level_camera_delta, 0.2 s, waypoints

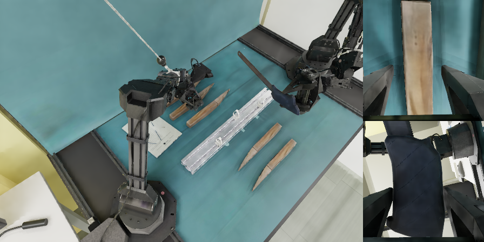R 332 585 484, -95 5 -31, 12 96 -24, 47. L 28 775 609, 18 97 14, 67 -2 -74, 46. Camera 792, 0 83 56, 100 0 0

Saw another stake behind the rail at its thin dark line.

R500500500500500500456 L501474499501501500501
